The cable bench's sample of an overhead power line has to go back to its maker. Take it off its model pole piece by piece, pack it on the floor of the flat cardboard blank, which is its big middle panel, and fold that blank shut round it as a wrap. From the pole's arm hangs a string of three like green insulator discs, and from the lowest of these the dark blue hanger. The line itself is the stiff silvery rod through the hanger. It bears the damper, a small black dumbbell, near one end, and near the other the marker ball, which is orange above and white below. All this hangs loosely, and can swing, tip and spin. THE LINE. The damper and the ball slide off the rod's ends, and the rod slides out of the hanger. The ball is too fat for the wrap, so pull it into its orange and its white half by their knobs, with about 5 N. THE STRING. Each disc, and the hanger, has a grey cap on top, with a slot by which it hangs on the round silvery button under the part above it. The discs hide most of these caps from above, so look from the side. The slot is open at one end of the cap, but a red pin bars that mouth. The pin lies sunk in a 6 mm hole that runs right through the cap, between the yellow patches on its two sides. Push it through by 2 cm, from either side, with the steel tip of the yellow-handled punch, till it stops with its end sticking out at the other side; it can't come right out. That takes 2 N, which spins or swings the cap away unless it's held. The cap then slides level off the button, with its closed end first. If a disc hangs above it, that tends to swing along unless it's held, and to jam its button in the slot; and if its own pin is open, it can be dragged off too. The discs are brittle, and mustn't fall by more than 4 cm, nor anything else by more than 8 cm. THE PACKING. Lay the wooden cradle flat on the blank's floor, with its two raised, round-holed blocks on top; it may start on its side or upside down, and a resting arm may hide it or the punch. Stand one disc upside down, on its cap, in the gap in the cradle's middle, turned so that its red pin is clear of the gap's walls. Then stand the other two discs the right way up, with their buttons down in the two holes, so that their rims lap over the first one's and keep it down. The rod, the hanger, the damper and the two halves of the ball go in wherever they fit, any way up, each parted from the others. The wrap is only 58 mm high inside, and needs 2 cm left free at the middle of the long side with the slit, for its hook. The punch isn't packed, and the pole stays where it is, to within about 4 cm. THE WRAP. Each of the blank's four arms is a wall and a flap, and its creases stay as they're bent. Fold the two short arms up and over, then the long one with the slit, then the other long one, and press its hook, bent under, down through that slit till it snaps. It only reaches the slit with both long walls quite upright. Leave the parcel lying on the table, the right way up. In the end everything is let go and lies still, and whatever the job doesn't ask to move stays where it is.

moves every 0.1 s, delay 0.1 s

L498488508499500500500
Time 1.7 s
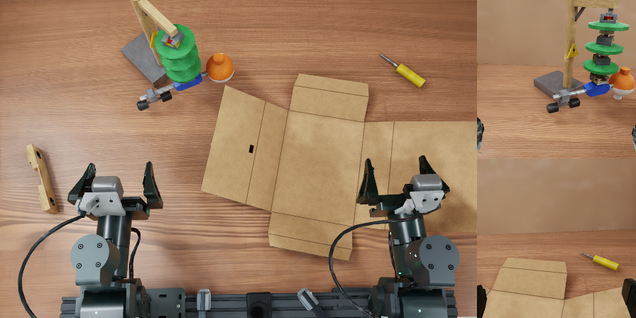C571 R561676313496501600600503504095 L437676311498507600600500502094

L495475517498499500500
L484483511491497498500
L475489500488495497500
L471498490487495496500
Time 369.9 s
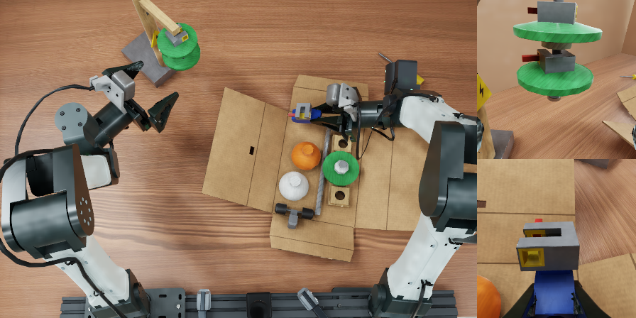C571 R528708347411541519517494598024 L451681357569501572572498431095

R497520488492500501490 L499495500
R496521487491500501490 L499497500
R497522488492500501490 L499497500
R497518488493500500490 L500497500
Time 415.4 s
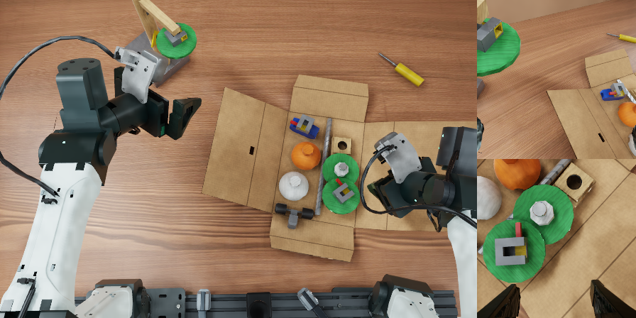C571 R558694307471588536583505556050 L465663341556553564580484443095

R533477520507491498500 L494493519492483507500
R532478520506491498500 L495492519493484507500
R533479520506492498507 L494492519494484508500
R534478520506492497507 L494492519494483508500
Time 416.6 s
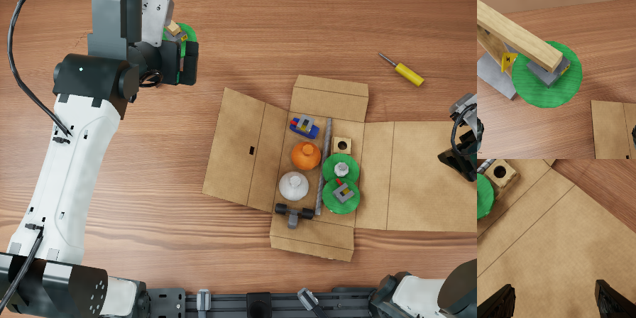C571 R588683318471590533579503561057 L461656355517575564597497478095

R503492506504497499500 L502506510499495502500
R502492505504498500500 L502506509499495502500
R502492505504498500500 L503505508499496502500
R502493506504498500500 L503504509499496501500
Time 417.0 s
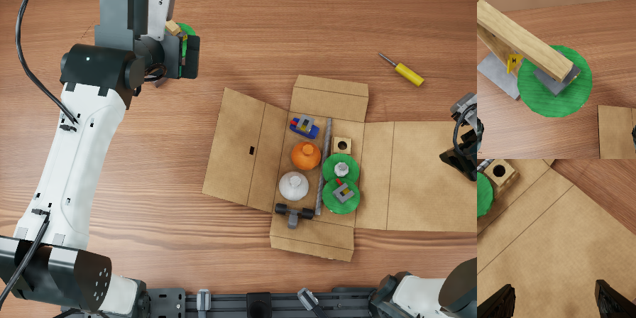C571 R588683318471590533578503562057 L460657358512576564598499482095

R502493506504498500500 L503505508499496501500
R502493506504498500500 L503504505499497501500
R502493506504498500500 L504503502
R502493505504498500500 L504501501
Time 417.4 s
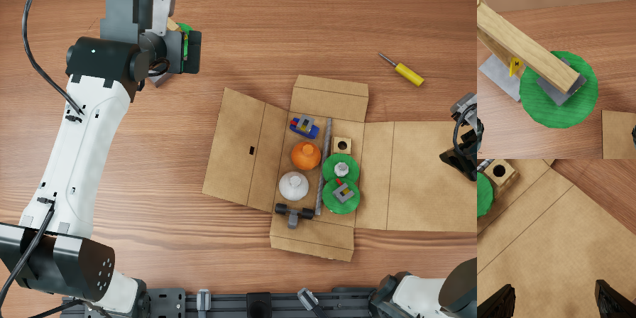C571 R588683318471590533578503562057 L460658361510577563599500485095

R502494504504498500500 L504500500
R501496503 L504501500
R500496502 L504501500
R501497502 L504501500
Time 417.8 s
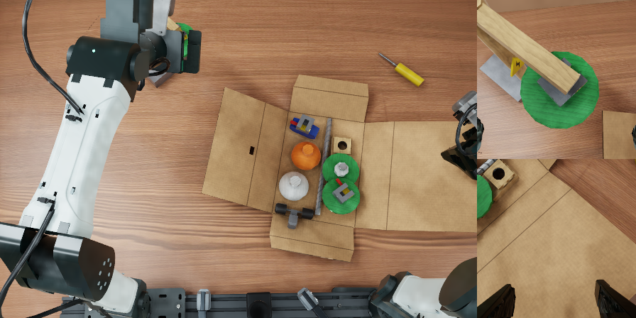C571 R588682319471589534578501563057 L459658361509577563599501485095

R501497502 L504501500
R501497502 L505501500
R501497502 L505501500
R501497502 L503501501
R501497502 L502501501
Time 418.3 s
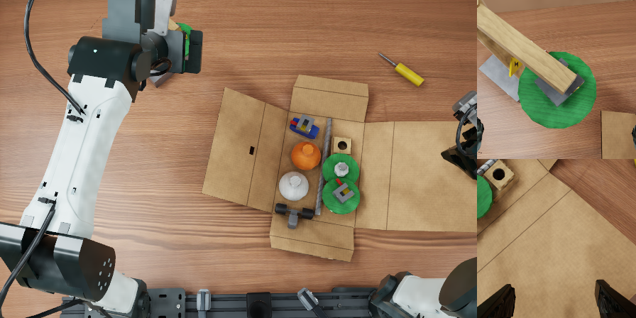C571 R589681319471589535577501563057 L460658361509577563599501485095

R500498502 L502501501
L502502500
L502502500
L502502500
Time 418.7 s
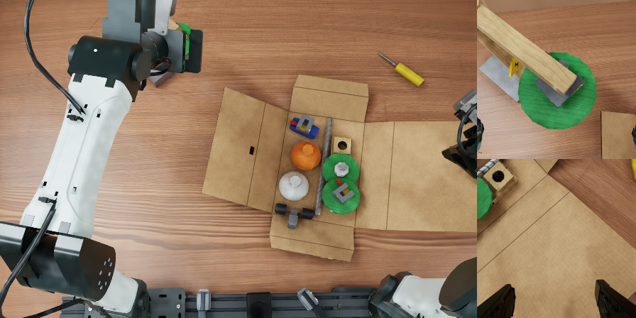C571 R589681320471589535577500564057 L460658361509577563599501486095

L502502500
L502502500
L502502500
L502502500
L501502500
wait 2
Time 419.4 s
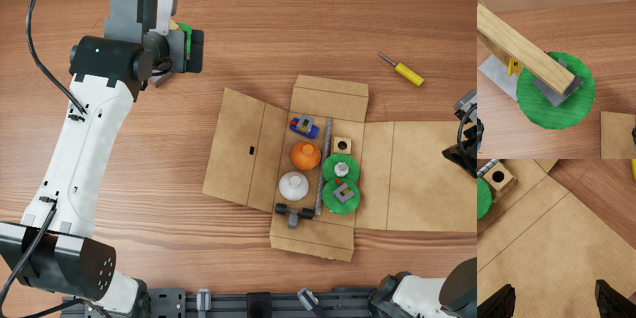C571 R589681320471589536577500564057 L460658361509577563599500486095

hold
L500505504
L501508507
L501510509500501500500
L500508506
L500506505
L500507505
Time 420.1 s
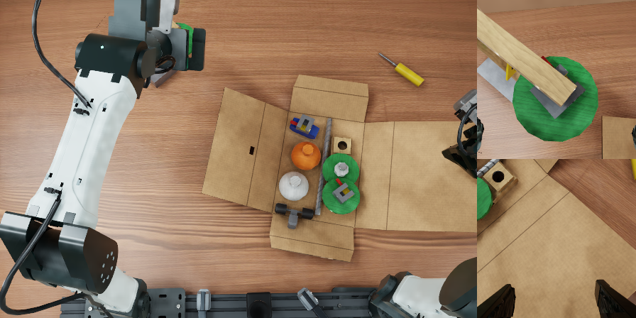C571 R589681320471589536577500564057 L461660363509577563599500486095

L500509506499502500500
L500511506
L500509505
L500505504
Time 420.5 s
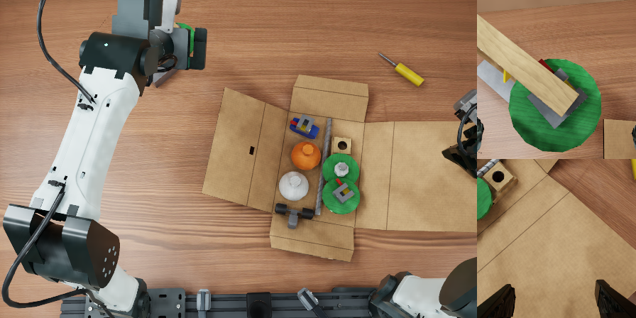C571 R589681320471589536577500564057 L461663365509577563599500486095

L500503501
L500503501
L500502501
L500502501
L500502501
L500502501
L500502501
L500502500
L499502500
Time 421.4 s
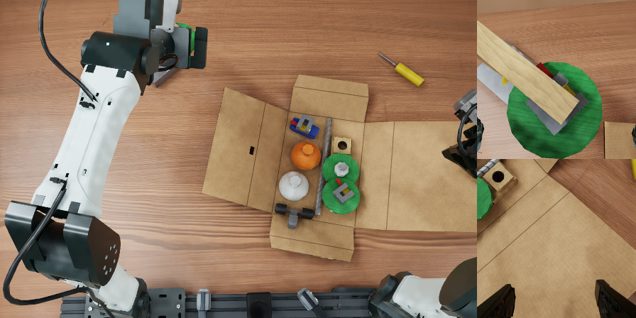C571 R589681320471589536577500564057 L461663366509577563599501485095

L499503499
L499503499
L498503499
L499508503
L499512507
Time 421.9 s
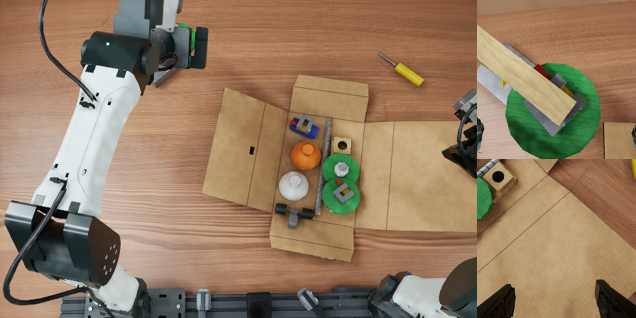C571 R589681320471589536577500564057 L462663366509577563599501485095

L499516508
L498514504
L498511503
L497510503
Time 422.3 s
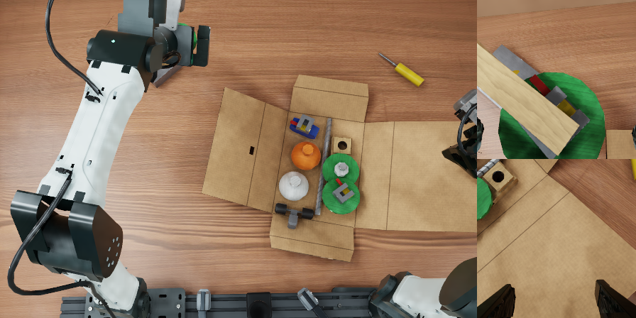C571 R589681320471589536577500564057 L462665369510577564599501484095

L497512504
L497513504
L497513504
L497511503
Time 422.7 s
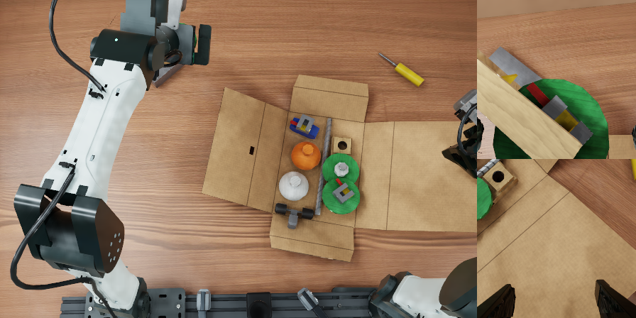C571 R589681320471589536577500564057 L462667371510576564599501484095

L497509501
L496507499
L496504499
L496505499
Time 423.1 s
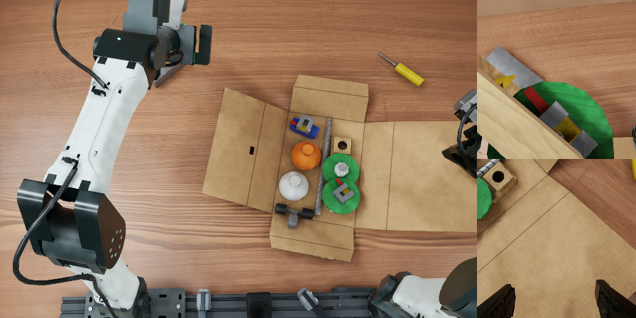C571 R589681320471589536577500564057 L462669371510577563599501484095

L496505498
L497505498
L496505498
L496505498
L497505498
L497505498
L496505498
L496505498
L497505498
L497505498
L496505498
L496505498
L497505498
L497505498
L497505498
L497505498
L496505498
L497505498
L498503498
L499502499500501500460
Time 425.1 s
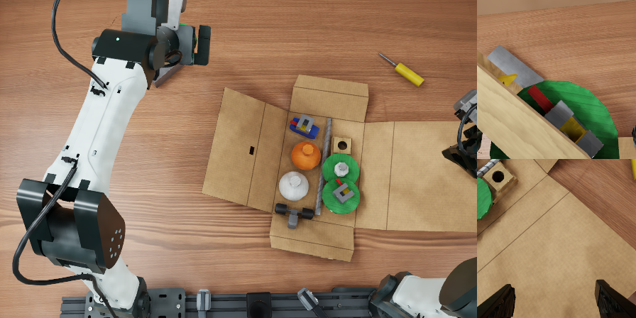C571 R589681320471589536577500564057 L462669371510577563599501484095

L499503499500501500460
L499502498499500500460
L499503497499500500460
L499502498499500500460
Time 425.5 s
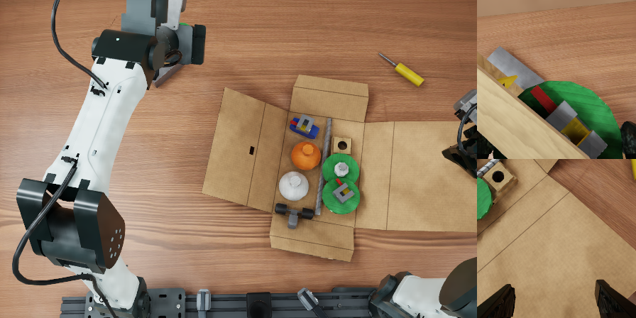C571 R589681320471589536577500564057 L462669372510577564599501484078

L499503497
L499502497
L499502497
L499502497
L499502497
L499502498
L499502498
L499502498
L499502498
L499502498
L499502498
L499502498
L499502498
L496502495
L492501492
L488501490
L486501490
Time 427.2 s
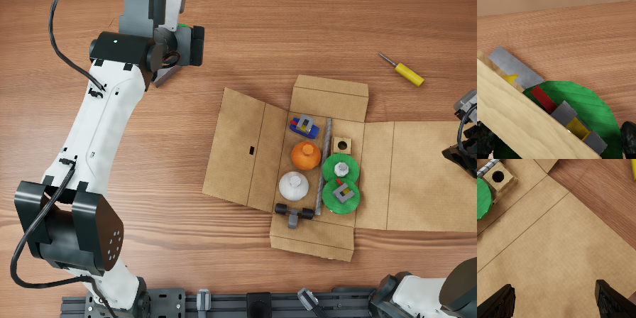C571 R589681320471589536577500564057 L461669371511576564599500483078

L490501492
L491501493
L491501493
L490501492
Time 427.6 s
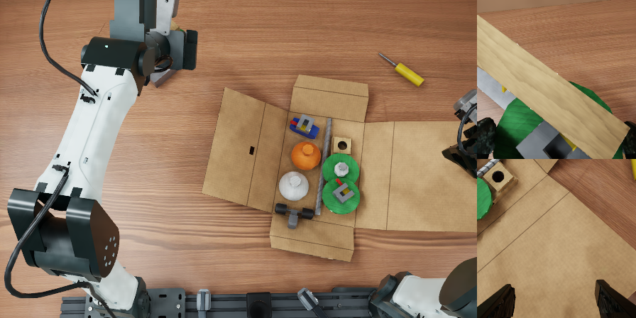C571 R589681320471589536577500564057 L458669369511577563599500483078

L490501492
L490501492
L489501492
L493493496
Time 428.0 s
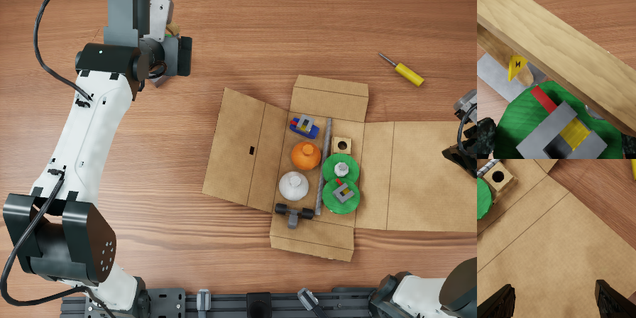C571 R589681320471589536577500564057 L455672366510579561599500484078

L498486499504500500490
L501483500504501500490
L501483500504501500490
L501482500505501500490
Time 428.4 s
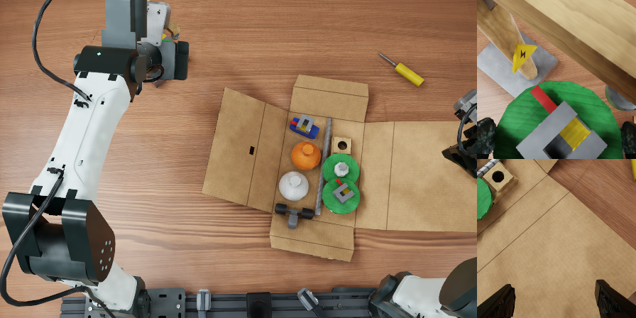C571 R589681320471589536577500564057 L454674365509580559599500484078

L501482501505500500490
L501482501505500500490
L501482501505500499490
L501482501505500499490
L501482501505500500490
L501482501505500500490
L501482501505500500490
L501482501505500500490
L501482501505500500490
L501483501505500500490
L501486502504500500490
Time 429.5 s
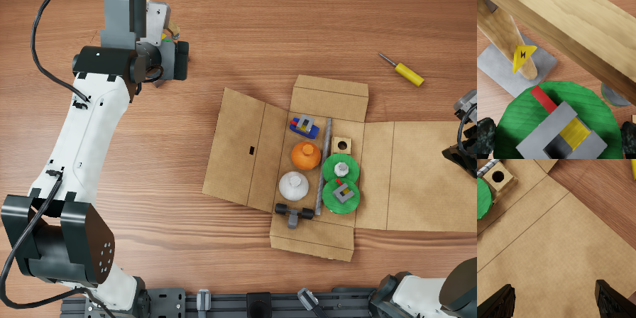C571 R589681320471589536577500564057 L454673365510579560599500484078

L501491502
L501494503
L501495503
L501494503
L501495503
L501495503
L501495503
L501495503
L501495503
L501495503
L501495502
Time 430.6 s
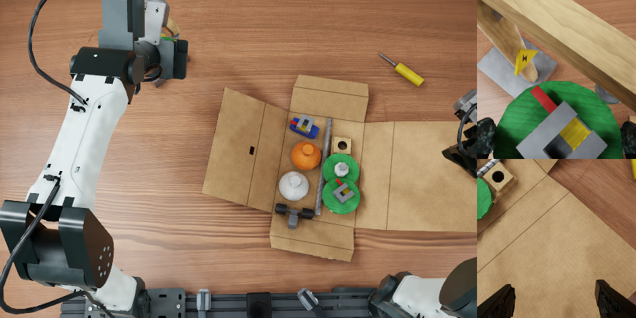C571 R589681320471589536577500564057 L454671365510578562599500484078

L501495502
L501495502
L501495502
L500503495
L499511487
L496516470
L494519458497500500490
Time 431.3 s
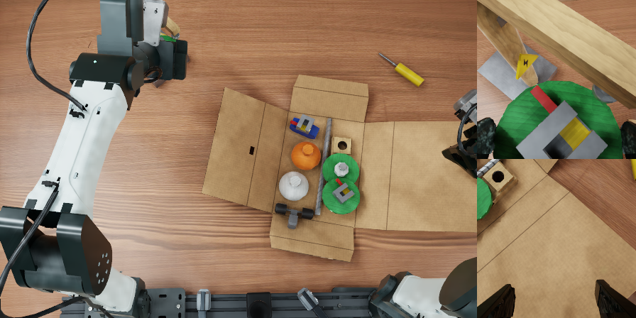C571 R589681320471589536577500564057 L454671364510576565599501484078

L495515465497500500490
L511510477
L526511485
L538515486496499500490
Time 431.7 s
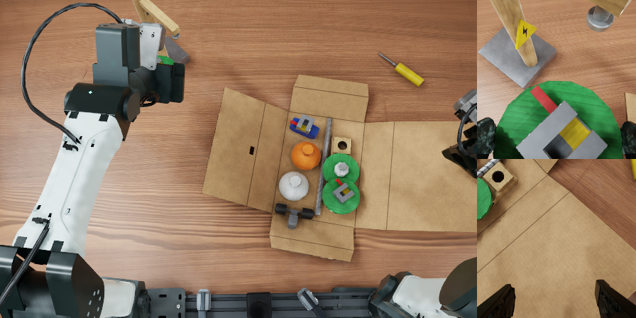C571 R589681320471589536577500564057 L454672354511575565599501483078

L526514489496497500490
L523512490497495500490
L526512490497494500490
L535513488496494500490
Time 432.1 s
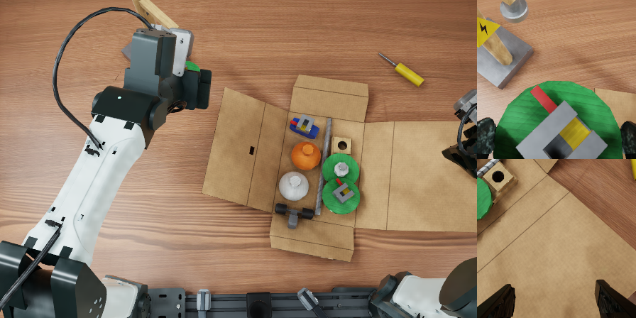C571 R589681320471589536577500564057 L466672352512576564598501480078

L524512491496495500490
L522512494497494500490
L527512495497493501490
L536513494497494501490
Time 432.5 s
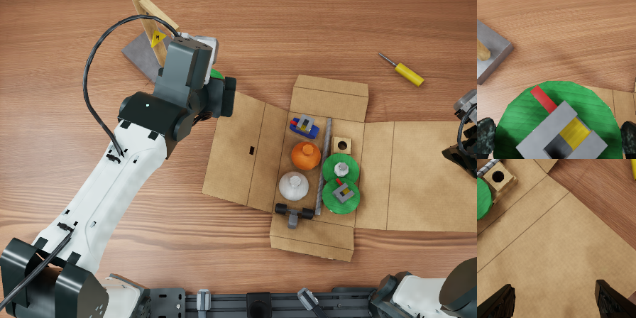C571 R589681320471589536577500564057 L477673348512576564598500481078

L526512497497494501490
L523512498497493501490
L527512497498494501490
L536513495498494501490
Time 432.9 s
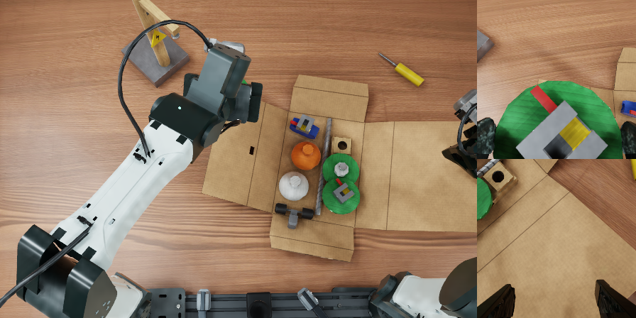C571 R589681320471589536577500564057 L488674345512576563598500482078

L539516493497495501490
L538517495498494502490
L537518495498493502490
L537519495498493502490
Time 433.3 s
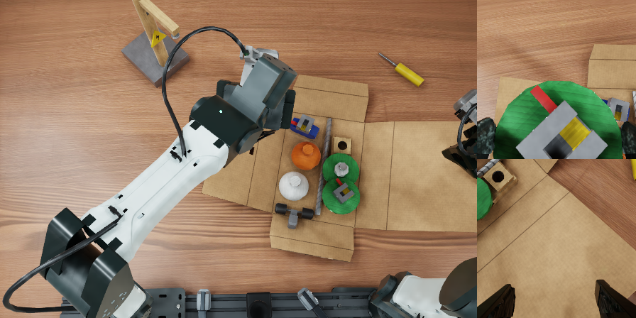C571 R589681320471589536577500564057 L502676342512577563598500481078

L537520495499493502490
L537520495499493502490
L536522495499493502490
L536523495499494502490
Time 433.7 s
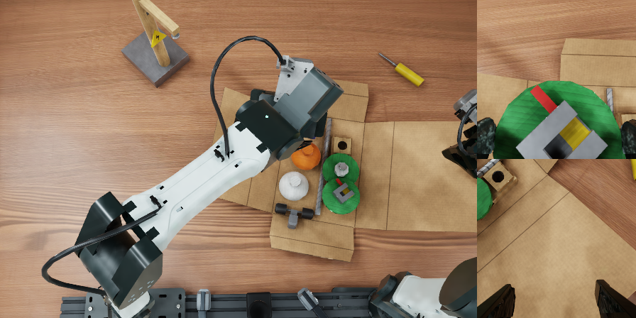C571 R589681320471589536577500564057 L517679339511578562598500483078

L536524495499494502490
L523520497500494502490
L524520497500494502490
L527521497500494502490
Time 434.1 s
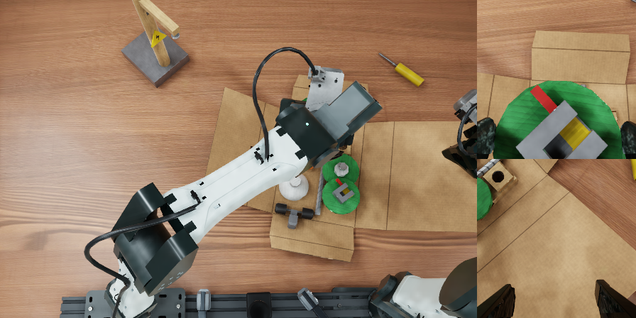C571 R589681320471589536577500564057 L529683337510578562599500484078

L535524496500495502490
L524524495499496503490
L523526495499495503490
L523525496500495503490
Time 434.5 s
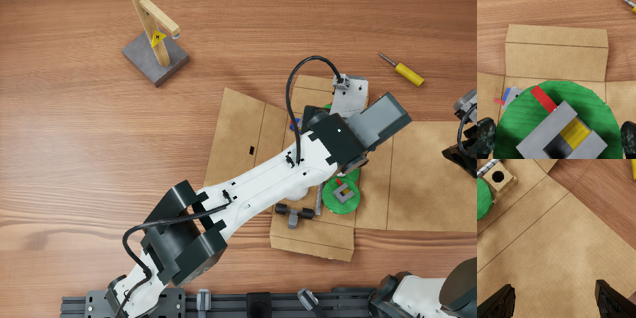C571 R589681320471589536577500564057 L539686335510578562599499484078

L525527498500495503490
L518527496500496504490
L509529498500496503490
L501529501500496503490
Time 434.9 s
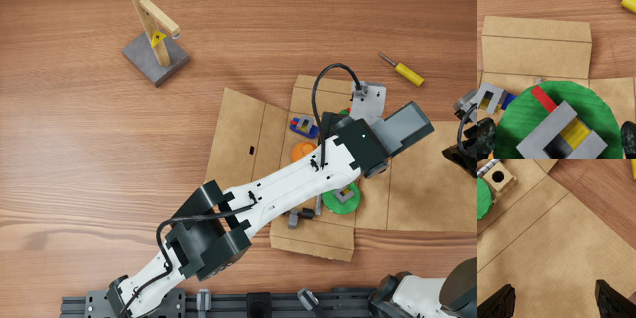C571 R589681320471589536577500564057 L547690333509578561599500486078

L499529502500496503490
L496534501499496505490
L494538499499497506490
L493539498498497507490
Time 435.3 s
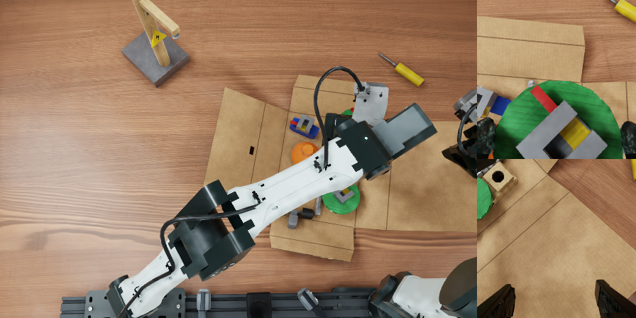C571 R589681320471589536577500564057 L549691334511577563599497487078

L493538497498497507490
L494536498498497507490
L494536498498497507490
L494534497498498507490
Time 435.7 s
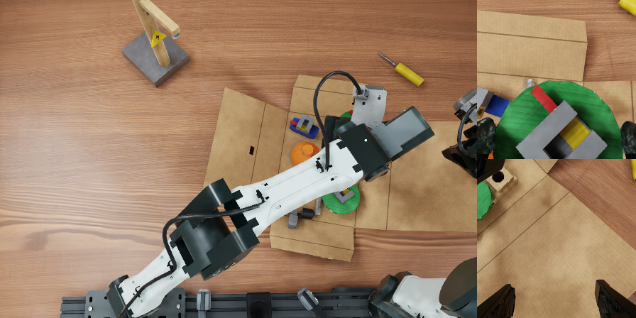C571 R589681320471589536577500564057 L549694334510577563599497487078

L494531497499498506490
L493527497499498506490
L492527496499498507490
L493525497499498506490
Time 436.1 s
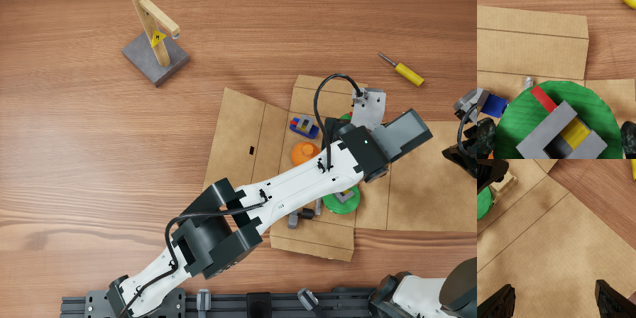C571 R589681320471589536577500564057 L550696334510577563599497487078

L493525497499498506490
L493524497499498506490
L493524497498498506490
L492524497498498506490
L493524497499498506490
L493524497499498506490
L493524497498498506490
L493524497498498506490
L493524497499498506490
L500500500500500500490
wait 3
L498507498500499502490
L495519497499498505490
L492525497499498507490
L492524497499498506490
L492524497499498506490
L492524497498498506490
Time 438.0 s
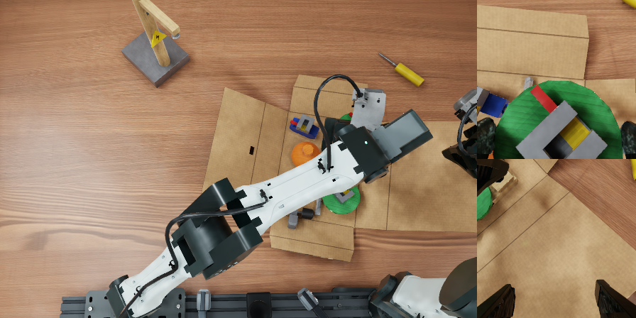C571 R589681320471589536577500564057 L550697334510577563599497487078

L493522497499498506490
L494521498499498506490
L494521498499498506490
L494521498499498505490
L494521498499498505490
L493521498499498506490
L493521498499498506490
L494521498499498505490
L494522498499498505490
L493522498499498506490
L493522498498498506490
L500500500500500500490
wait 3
L498507499500499502490
L495517498499498504490
L493522498499498506490
L494522498499498505490
L494521498499498505490
L494522498499498505490
L494521498499498505490
L494521498499498505490
L493522498498498506490
L493522498498498506490
L494521498499498505490
L494521498499498505490
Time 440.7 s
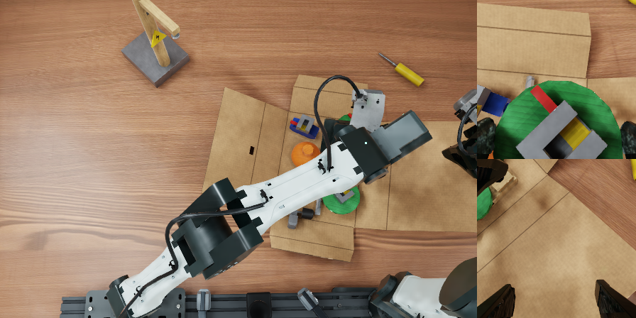C571 R589681320471589536577500564057 L549697334509577563599498487078

L494521498499498505490
L494521498499498505490
L494521498499498505490
L494521498499498505490
L494521498499498505490
L494520498499498505490
L496516498499498504490
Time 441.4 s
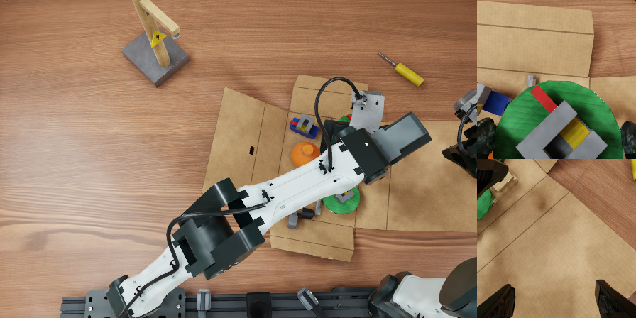C571 R589681320471589536577500564057 L549699334508578563599500488078

L497508499
L498502500
L498501500
L498501500
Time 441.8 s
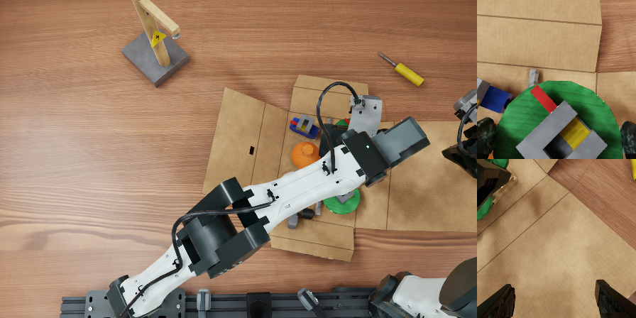C571 R589681320471589536577500564057 L548702334505578562599502489078

L498501500
L498501500
L498501500
L498501500
L498501500
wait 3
L500506501
L500510501
L499513501
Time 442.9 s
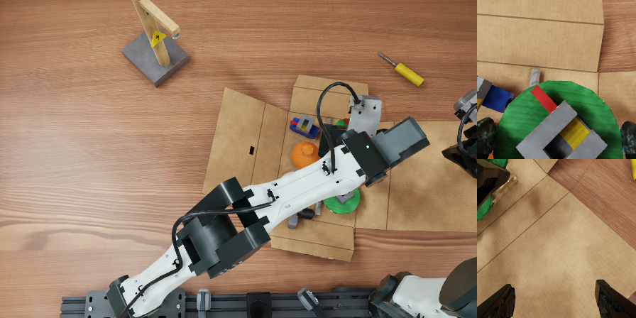C571 R589681320471589536577500564057 L548703334505578562599502489078

L499511501
L499510501
L500509502500501500490
L500511502
